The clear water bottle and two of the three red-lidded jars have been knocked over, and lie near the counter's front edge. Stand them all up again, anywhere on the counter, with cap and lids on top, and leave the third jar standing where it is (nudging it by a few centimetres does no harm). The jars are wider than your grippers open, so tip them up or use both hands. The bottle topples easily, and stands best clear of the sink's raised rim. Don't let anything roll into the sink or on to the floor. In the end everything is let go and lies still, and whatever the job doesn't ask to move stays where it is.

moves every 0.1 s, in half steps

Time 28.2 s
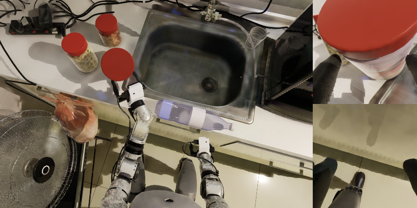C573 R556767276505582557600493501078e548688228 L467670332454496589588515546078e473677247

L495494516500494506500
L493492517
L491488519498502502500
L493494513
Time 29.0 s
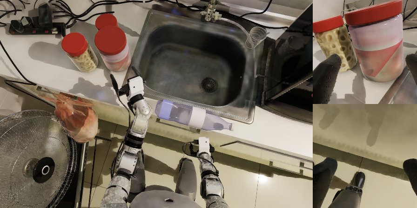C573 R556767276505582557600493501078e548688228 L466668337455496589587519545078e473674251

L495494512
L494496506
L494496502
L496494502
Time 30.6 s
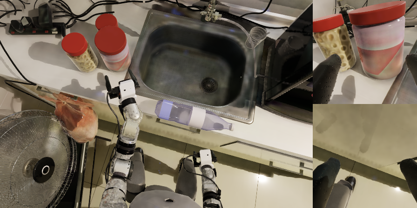C573 R558759266508571570598482507069e548691204 L463666334465501594593515534078e467677247

R510444469533486480495 L480498475497518490500
R508456467525488484500 L480498477497514492500
R508448471529488486494 L478496479499514492500
R509444461533488484494 L470498478497514490500
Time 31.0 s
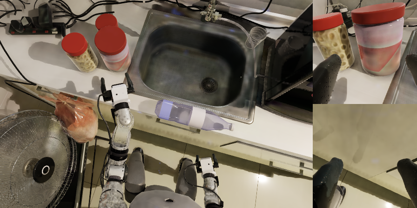C573 R560751260509558581595471510062e549688195 L459665330474503597596511525078e462679244

R507454461527490486500 L471500482497510492500
R505450464527492490494 L473498484499510492500
R509442455532492494495 L467502482499512492500
R509450455528494494500 L467502482498508494500
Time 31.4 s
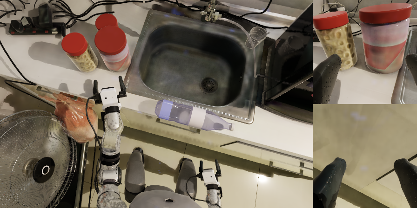C573 R560743255507544590593464510056e551686190 L455664327480504598598508519078e457679241

R509442461530500502500 L467500482497510492500
R509432461533504510500 L461498481497512492500
R512446467525504510500 L463502483500508494500
R514446475523508518494 L465500483499508492500
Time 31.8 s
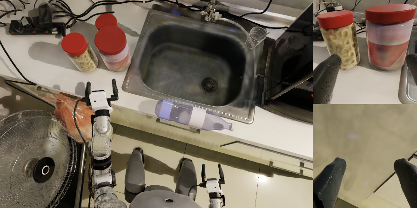C573 R561732250505525597594467504055e551684186 L449664324488505599599504512078e452679237

R514442477524510524494 L458498479499510492500
R513436481526514532500 L448494476499512490500
R511436489527514536500 L446496474499514490500
R510442495523516538500 L463500483499508492500
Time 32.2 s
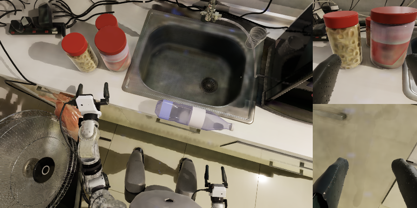C573 R561721249507511599599486494050e550682183 L442662321496505600600500504078e447678234

R508446497519516541500 L475504490
R508452501517516543500 L488504497
R506454506515516543500 L488506497
R507458508515516543500 L488508497
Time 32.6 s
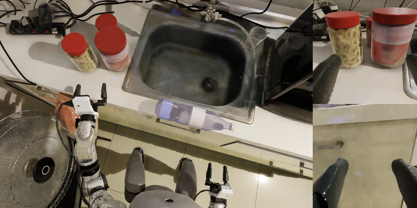C573 R562713250514502599599509486050e550680180 L441662320497505600600499503078e446677233

R505458510513514543500 L488506497
R505462510513514545500 L490506497
R503462512511514545500 L494504498
R503464514511514545500 L496502498
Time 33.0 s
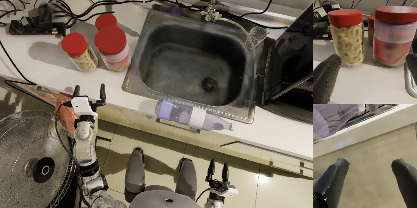C573 R562704254523497597590539480050e550678177 L440662320496505600600498504078e446678233

R505466516511514543500
R505468518511514543500
R505470518509516543500
R504470522509514545500
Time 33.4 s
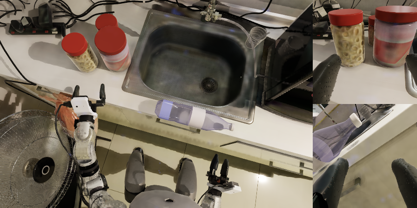C573 R563699257531496595577560477050e550677177 L440663320496506600600498504078e446678233

R504470524509514545500
R502472528509514545500
R502474530509514545500
R504476532507514544500
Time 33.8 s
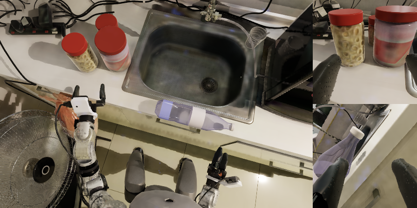C573 R564693264541500591553582476050e548680180 L440663320496506600600499504078e446678233

R504478532507514544500
R504480532507514544500
R504480534507514546500
R504482530505512542500
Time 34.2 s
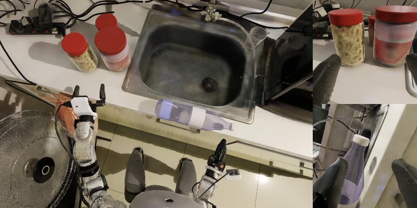C573 R564689271547508588527594478050e546685185 L440663320496506600600499504078e446678233

R504484526505510536500
R505488518502508528500
R505492510501506516500
R504492506501506514500
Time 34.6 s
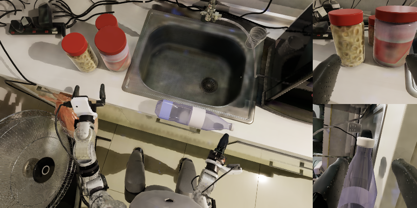C573 R565687275549514586511597479050e544688191 L440663320496506600600499504078e446678233

R505492508501506514500
R505490510503506516500
R503492510503506516500
R503492510503506516500
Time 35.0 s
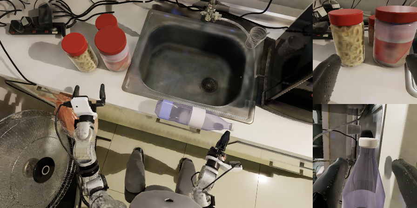C573 R565686277550517585501598480050e542689194 L440663320496506600600499504078e446678233

R504492506503504512500
R506494500500504506500
R504498496
R504496496
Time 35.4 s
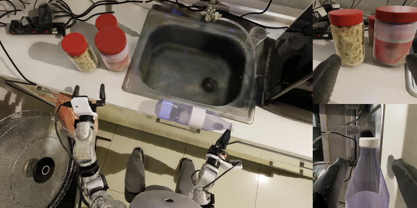C573 R565686278551519584496598480050e541690196 L440663320496506600600499504078e446678233

R504496496
R504494496
R504496496
R502498498
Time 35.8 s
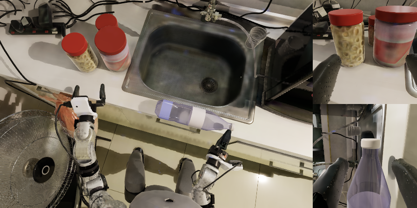C573 R565685278551518584497598481050e541690196 L440663320496506600600499504078e446678233

hold
hold
hold
hold
R513506515498502500500
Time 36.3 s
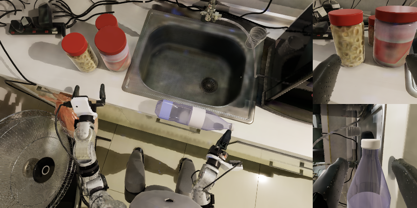C573 R566685278552518584497598481050e541690197 L440663320496506600600499504078e446678233

R524510526496502500500
R526516532494502502500
R520516523492502503500
R516514521
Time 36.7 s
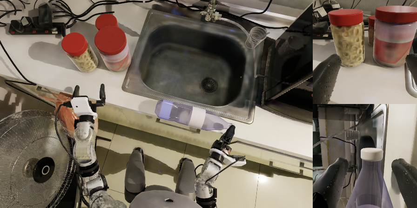C573 R569686282554520582496598479050e543691201 L440663320496506600600499504078e446678233

R513512519
R511510519
R509508517
R509506517
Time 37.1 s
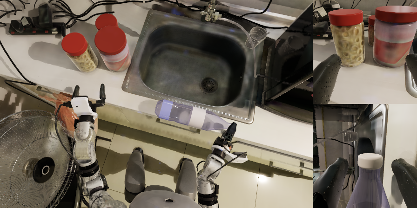C573 R572688285554521581496597478050e545691204 L440663320496506600600499504078e446678233

R509506517
R509506517
R505504512
R503502508500498502460
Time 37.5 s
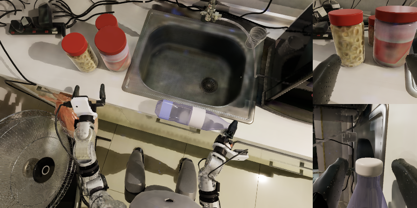C573 R573689287554522581496597477043e546691206 L440663320496506600600499504078e446678233

R500500504500498502460
R498498504502498500465
R498502504500498502472
R498500504500498500473
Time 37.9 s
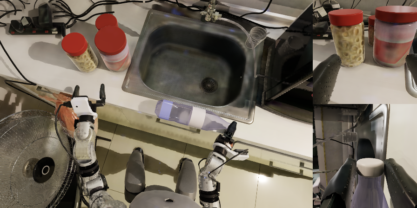C573 R573688287554521582496597478029e546691206 L440663320496506600600499504078e446678233

R498500502500498500473
hold
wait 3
R500462502495500486490
R500426502492500473490
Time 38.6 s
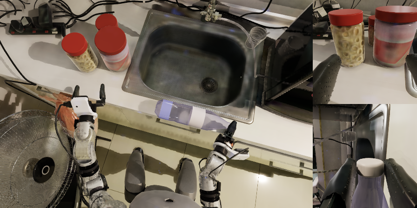C573 R573686288553523581498597475028e547691207 L440663320496506600600499504078e446678233

R504392500493500458490
R508384495493502454490
R512386493493502454490
R514390493493504454490
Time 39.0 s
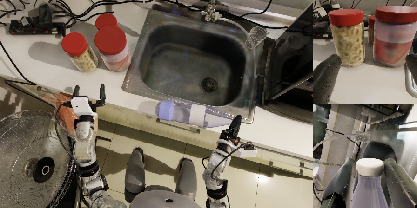C573 R573668289555514582523592468028e554689214 L440663320496506600600499504078e446678233

R518394493493504454490
R520400493493504456490
R521406490495502456490
R518414495495500460490
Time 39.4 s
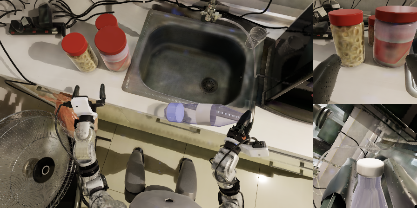C573 R575652288557503582548580464028e565683221 L440663320496506600600499504078e446678233

R518418495497498460490
R520422497497498460490
R522424496497496458490
R520424499497496458490
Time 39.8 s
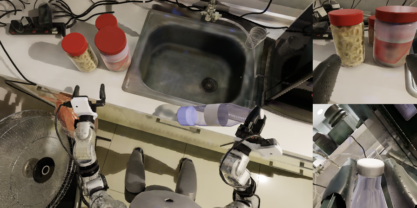C573 R577641288554493584565567464028e573676223 L440663320496506600600499504078e446678233

R520428497497496460490
R520432499495496460490
R524434498495496460490
R526434498495498460490
